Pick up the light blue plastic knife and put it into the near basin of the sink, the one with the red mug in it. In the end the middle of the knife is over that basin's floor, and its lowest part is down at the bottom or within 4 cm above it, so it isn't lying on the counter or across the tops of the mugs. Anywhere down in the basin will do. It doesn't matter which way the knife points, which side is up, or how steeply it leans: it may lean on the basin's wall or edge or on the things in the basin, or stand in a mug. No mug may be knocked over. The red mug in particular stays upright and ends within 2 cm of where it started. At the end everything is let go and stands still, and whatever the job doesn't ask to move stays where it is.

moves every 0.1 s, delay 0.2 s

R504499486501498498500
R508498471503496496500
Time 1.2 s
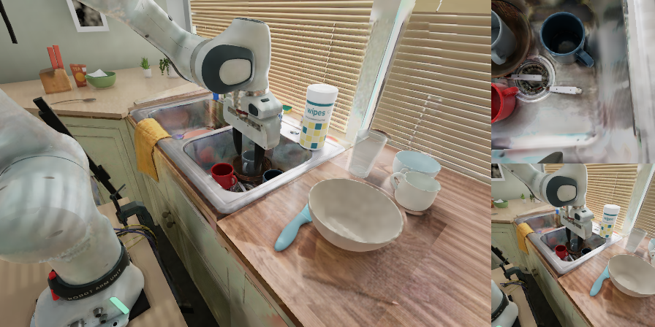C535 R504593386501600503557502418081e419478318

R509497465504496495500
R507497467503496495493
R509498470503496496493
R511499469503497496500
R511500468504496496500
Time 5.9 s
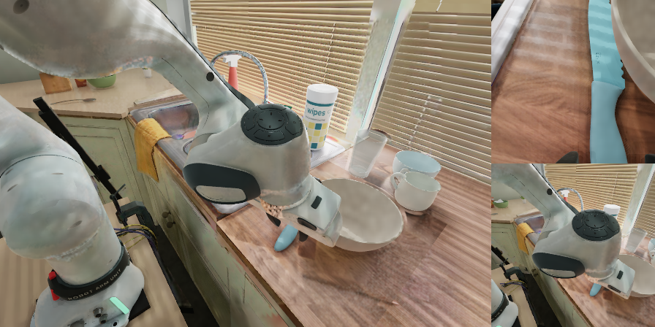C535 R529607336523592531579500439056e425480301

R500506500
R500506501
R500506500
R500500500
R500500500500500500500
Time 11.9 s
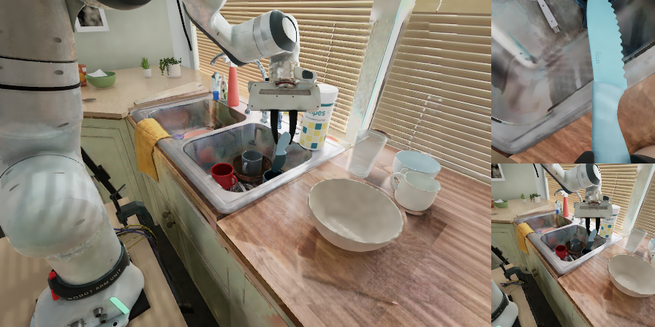C535 R529580390499582443600500499031e453488346

R501515504
R501529508
R500525507
R501521506
R500518507
R499520506
R500520505
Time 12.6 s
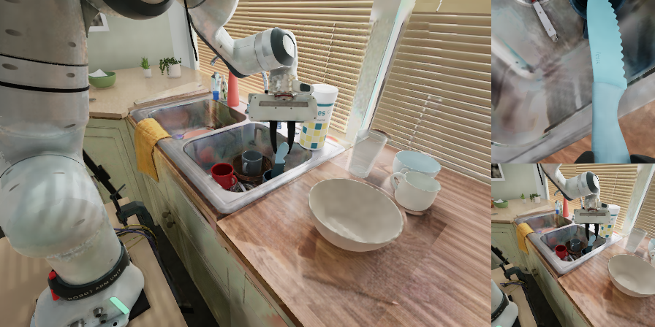C535 R530589392499582443600501499031e456490348

R501512505
R501513505
R500511504
R501507504
R500505503
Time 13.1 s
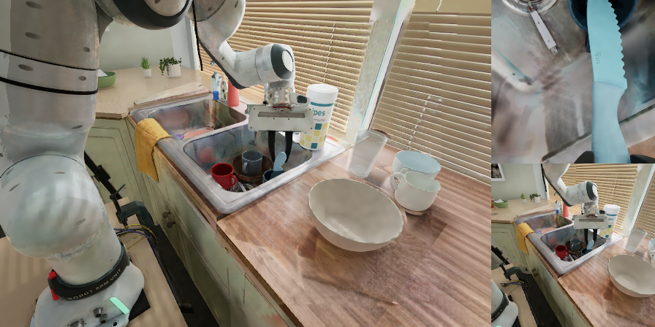C535 R529599394499582443600501499031e459493352

R500508503
R500509503
R501505503
R501504503
R501506503
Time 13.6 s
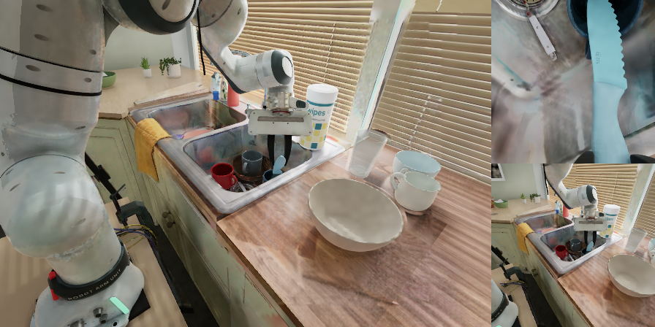C535 R529603396499582443600501499031e460495353

R500505502
R500502501
hold
hold
hold
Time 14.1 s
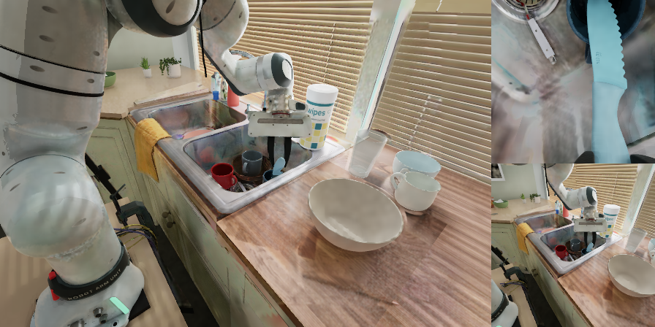C535 R529605396499582443600501499031e461495354

hold
R500500500500499500523
R500500500500499500523
R500500500500500500519
hold
hold
